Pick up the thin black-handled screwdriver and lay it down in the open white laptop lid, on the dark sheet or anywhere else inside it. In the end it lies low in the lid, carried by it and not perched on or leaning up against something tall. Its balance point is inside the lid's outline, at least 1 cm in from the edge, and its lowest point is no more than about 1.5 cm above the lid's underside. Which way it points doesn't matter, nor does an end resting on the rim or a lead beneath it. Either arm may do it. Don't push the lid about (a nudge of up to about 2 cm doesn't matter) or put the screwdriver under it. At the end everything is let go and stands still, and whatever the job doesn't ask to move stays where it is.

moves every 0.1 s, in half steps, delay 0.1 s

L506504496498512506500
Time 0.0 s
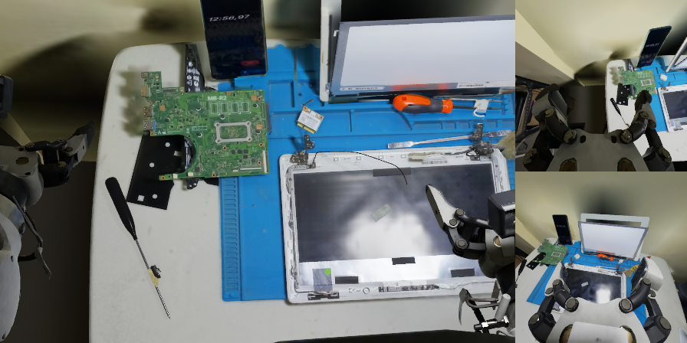C577 R560710297478525594597502522121e598686163 L440710310506560580600498493121e410692188

L512510491499524512500
L513518485497538520500
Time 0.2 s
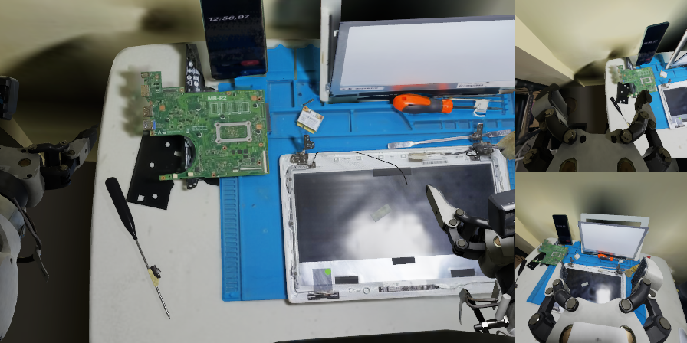C577 R560710297478525594597502522121e598686163 L441710310510560579599501487121e408691188

L515524481495546524500
L517528479494554528493
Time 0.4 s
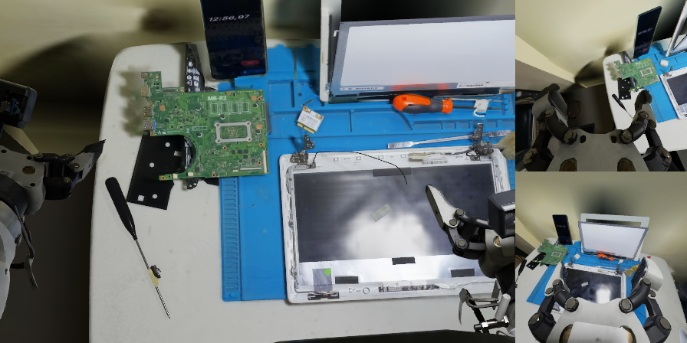C577 R560710297478525594597502522121e598686163 L443712308517562576596509472121e404688188

L521530479494560530493
L519530481496560532486
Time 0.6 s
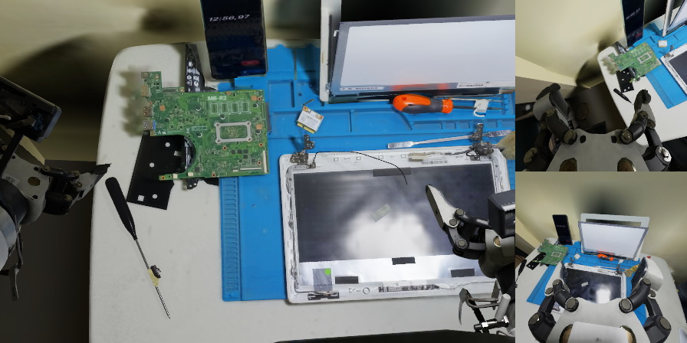C577 R560710297478525594597502522121e598686163 L446715305526566570586517452117e399684189

L519532481496560532489
L517534483494560532484
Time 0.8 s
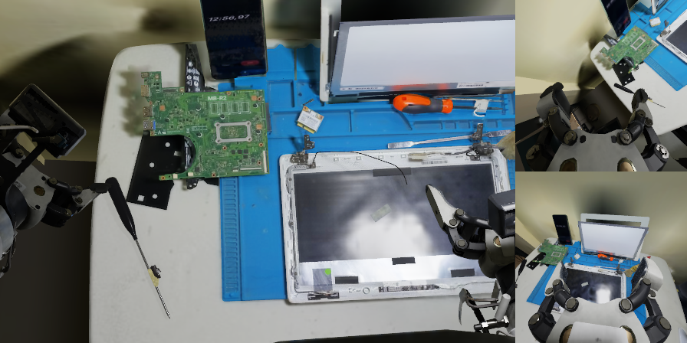C577 R560710297478525594597502522121e598686163 L448718303533571563571525434108e395679192

L515532485494560532489
L515532487496560532484
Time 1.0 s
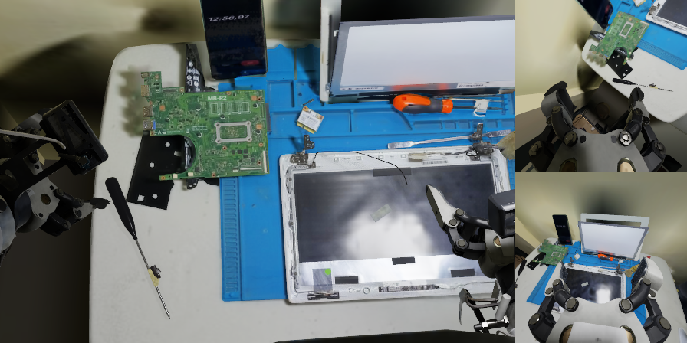C577 R560710297478525594597502522121e598686163 L450722301538576553550531419098e392677196

L515534487496562532489
L513534489496562532484
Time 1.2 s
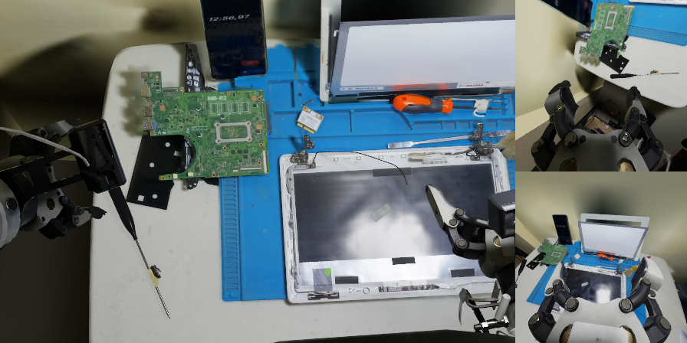C577 R560710297478525594597502522121e598686163 L452725299539582542527534410089e392675201

L514534491496560530489e490464571
L516536491494560530484e471416594
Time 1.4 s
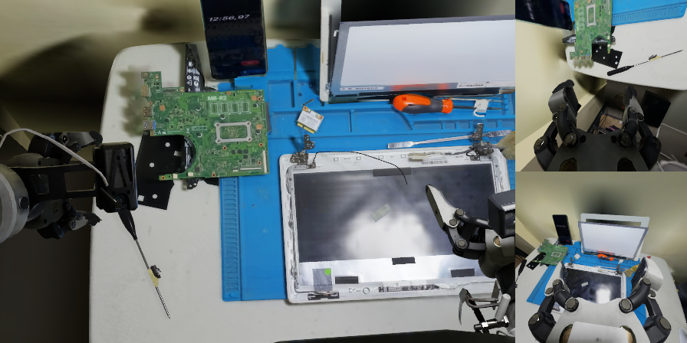C577 R560710297478525594597502522121e598686163 L454729297538587532502534406079e391673208

L504538492494562534489
L498538494496564536484
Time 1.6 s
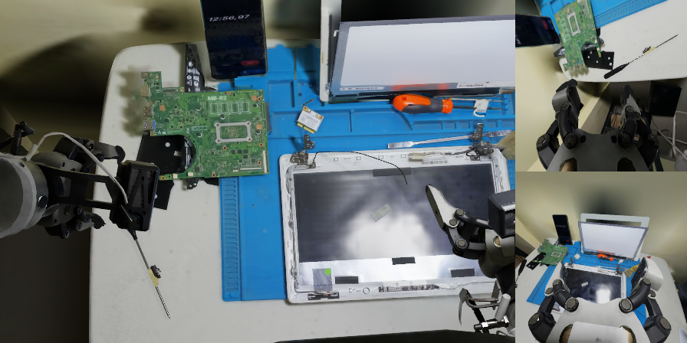C577 R560710297478525594597502522121e598686163 L456733295536591522478531408070e389665217

L494540496496564536489
L496540498496564536487
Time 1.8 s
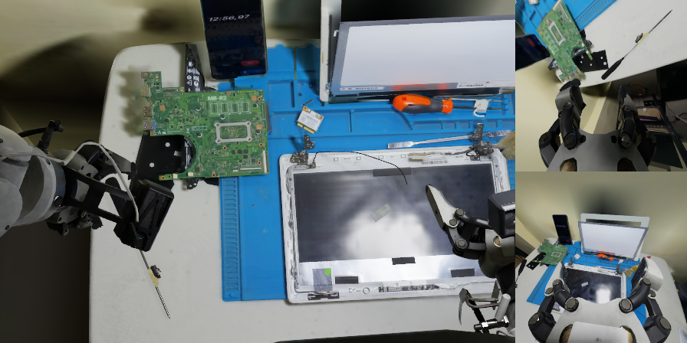C577 R560710297478525594597502522121e598686163 L456737294529595513454526415060e389656228

L496538500496562536492
L494534502496558532500
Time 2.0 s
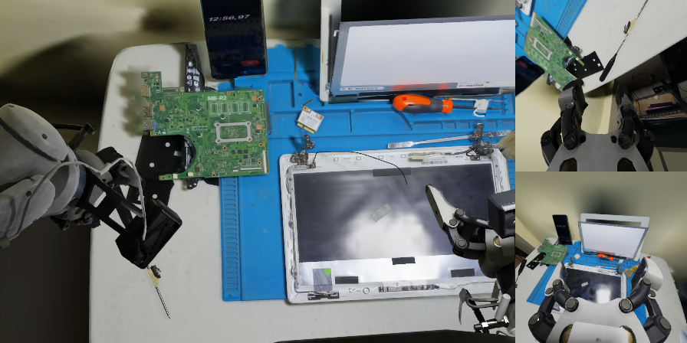C577 R560710297478525594597502522121e598686163 L457742294519598506433518428053e393648238

L494532500496552528500
L494526502497538522500
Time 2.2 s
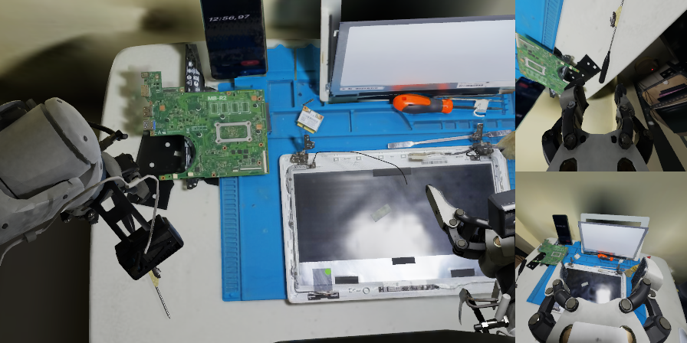C577 R560710297478525594597502522121e598686163 L456745293509600502418508443050e399644246

L498520502499528516500e551458547
L496510502498516508500e534464532
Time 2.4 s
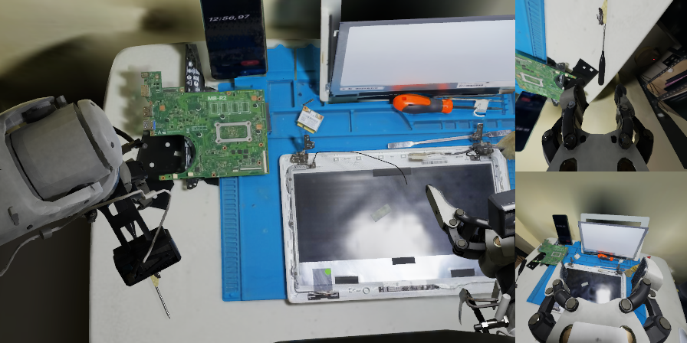C577 R560710297478525594597502522121e598686163 L457748293503600500411502454050e404642250

L490500507500506506500
L494500504
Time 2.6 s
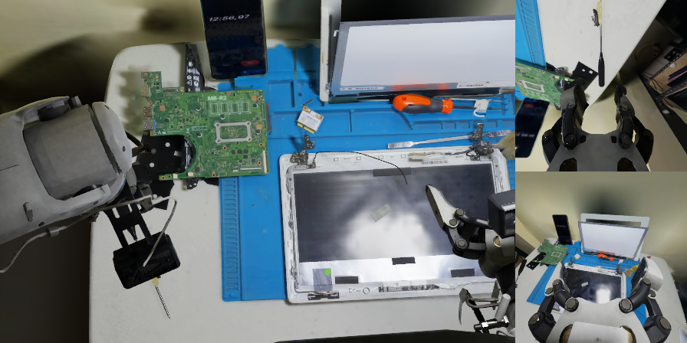C577 R560710297478525594597502522121e598686163 L456749293500600499409500458050e407638253

hold
hold
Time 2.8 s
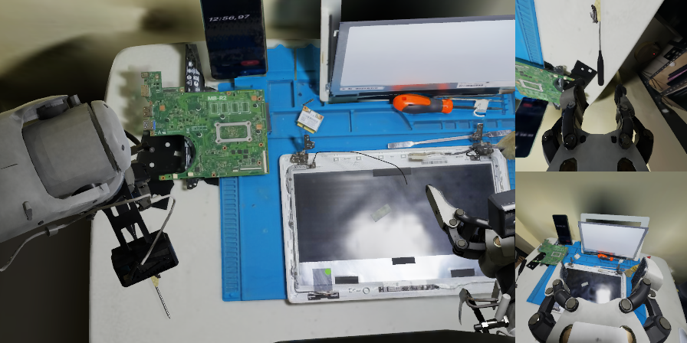C577 R560710297478525594597502522121e598686163 L456749294500600500409500458050e407638253

hold
L500516498
L498530498
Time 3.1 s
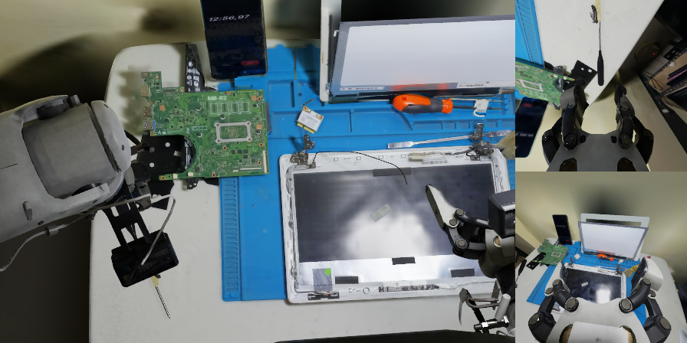C577 R560710297478525594597502522121e598686163 L456749294500600500409500458050e407639253

L498542496
L498542498e525502517
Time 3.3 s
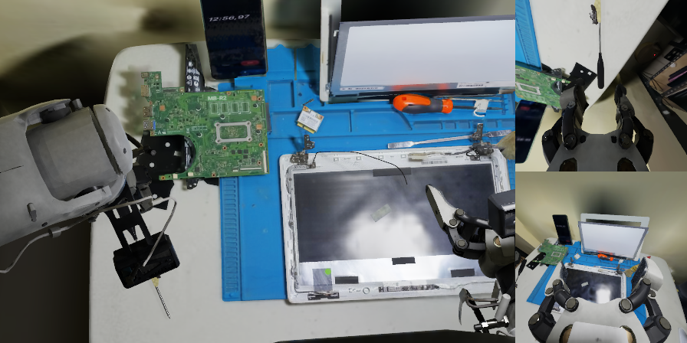C577 R560710297478525594597502522121e598686163 L456752294500600500409500458050e408640254

L498536498500498500500e527496518
L492522502
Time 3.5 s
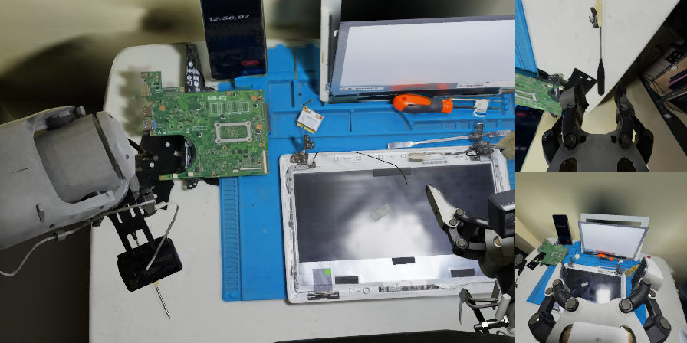C577 R560710297478525594597502522121e598686163 L456757293501600499409500458050e410641255

L494518502
L500518500
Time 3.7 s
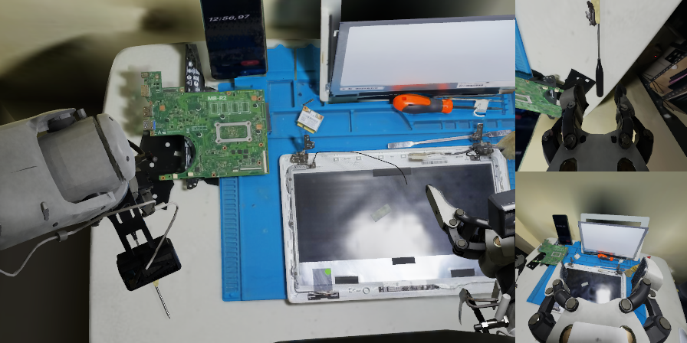C577 R560710297478525594597502522121e598686163 L456758293500600500410500457050e411641256

L500518500e519496511
L498516500e521490513
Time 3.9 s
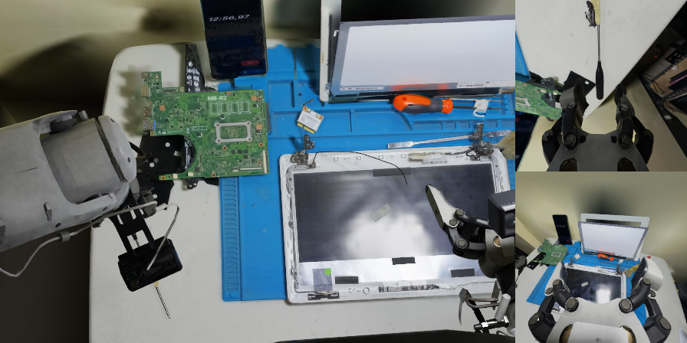C577 R560710297478525594597502522121e598686163 L456760293500600499410500457050e412641257

L494512504502502502494
L496512504500500502494
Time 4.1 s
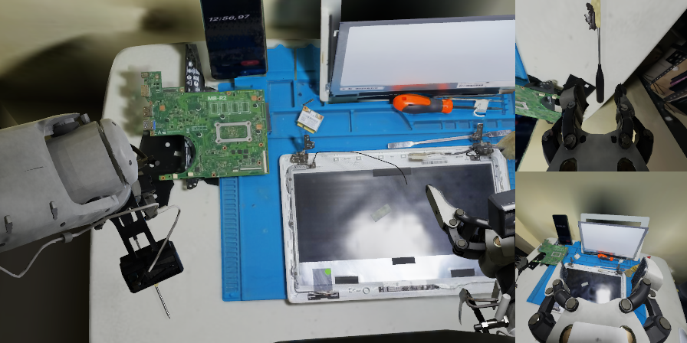C577 R560710297478525594597502522121e598686163 L456762293500600499410500457049e414641258

L500508500
L500506498500500500487
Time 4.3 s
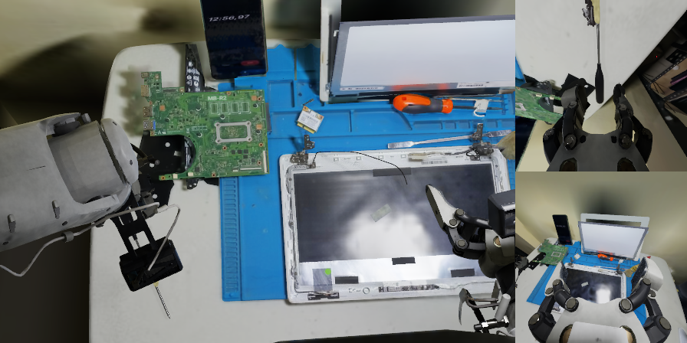C577 R560710297478525594597502522121e598686163 L456763294500600500410500457045e415641258

L498506498500500500487e512490507
L500504498500500500460e512490507
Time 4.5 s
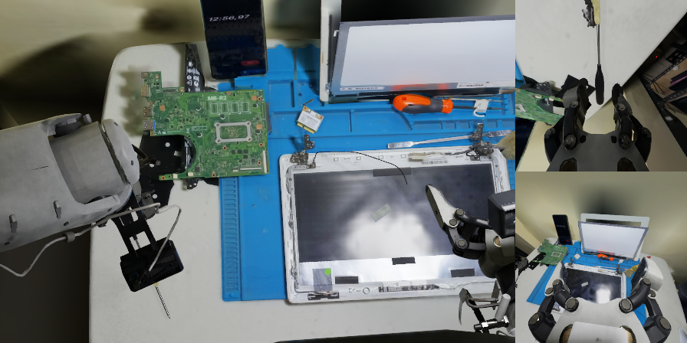C577 R560710297478525594597502522121e598686163 L456763293500600499410500457037e416641259

L496500504502502502466
L498500504500500500481
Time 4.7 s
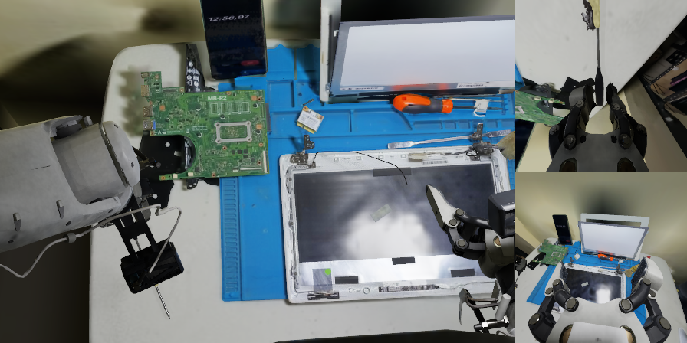C577 R560710297478525594597502522121e598686163 L456764293500600499410500457017e417640259

L500500502500500500486
L500500502500500500486
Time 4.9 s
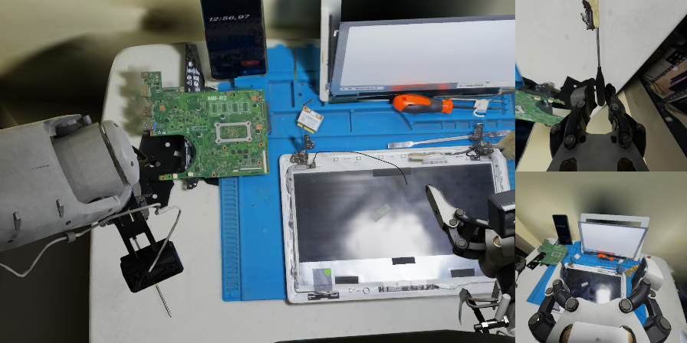C577 R560710297478525594597502522121e598686163 L456764293500600499410499457014e417640259

L500500500500500500486
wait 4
L502486500
L502472500
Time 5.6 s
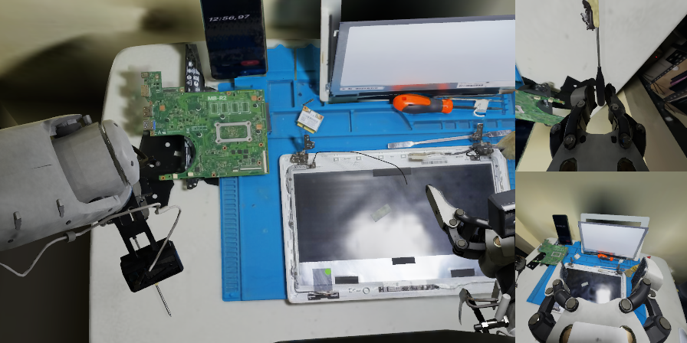C577 R560710297478525594597502522121e598686163 L456763293500600499410499457014e417640259

L522456501502494500490
L542448502502490500490
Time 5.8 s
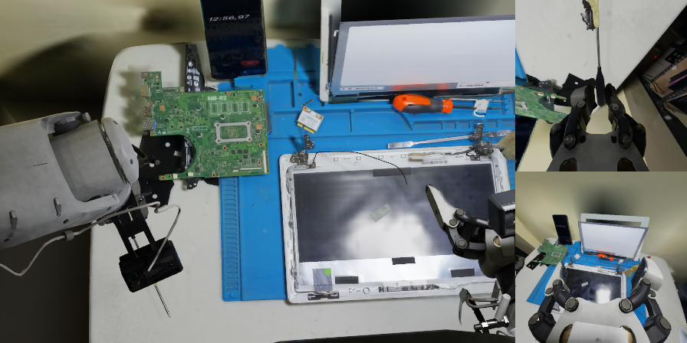C577 R560710297478525594597502522121e598686163 L456760293499600499410499456014e416638259

L580456501500476498490e529484514
L602466502500460498490e547500521
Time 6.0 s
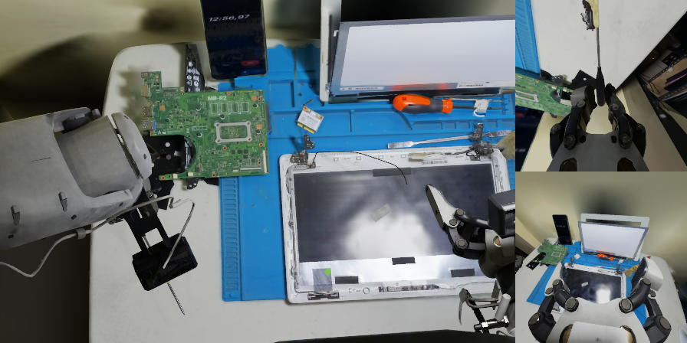C577 R560710297478525594597502522121e598686163 L461756293499600499413499450014e417637260

L616476503502458500490
L614484504502458500490
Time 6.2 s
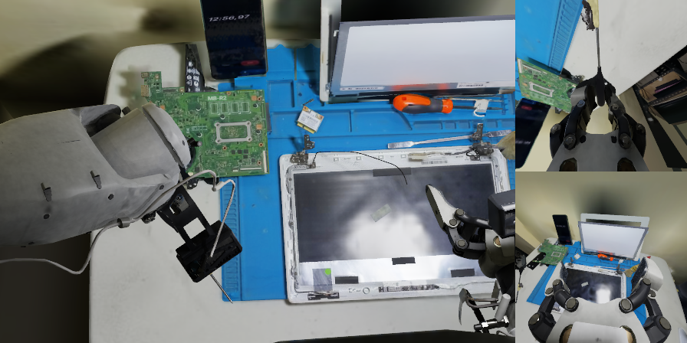C577 R560710297478525594597502522121e598686163 L472752293499600499422499437014e422637262

L620492497500458498490
L618496501500456498490e589516519
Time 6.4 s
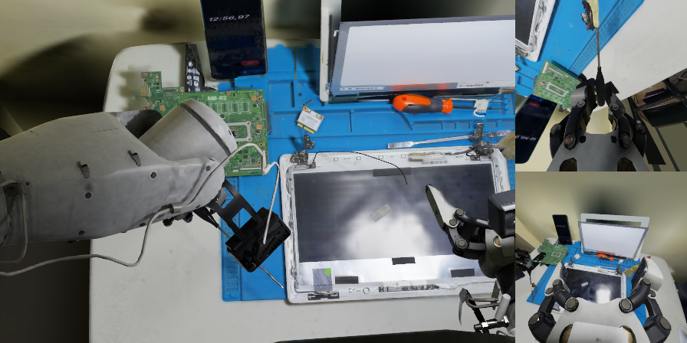C577 R560710297478525594597502522121e598686163 L483751293499600500434499425014e429640264

L616500501500456498490e595518515
L612502504502458502490
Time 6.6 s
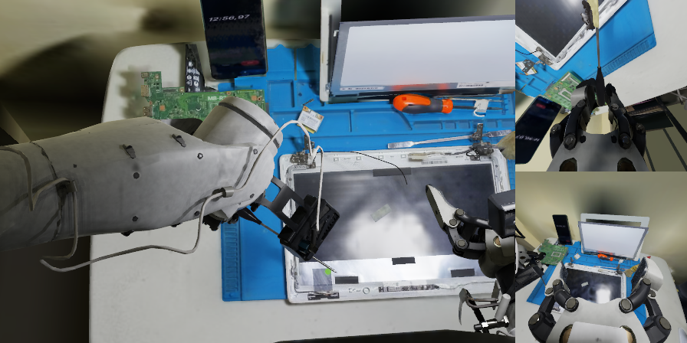C577 R560710297478525594597502522121e598686163 L495751293500600499447499415014e438642265

L612508502500456500490
L618514499500456498490
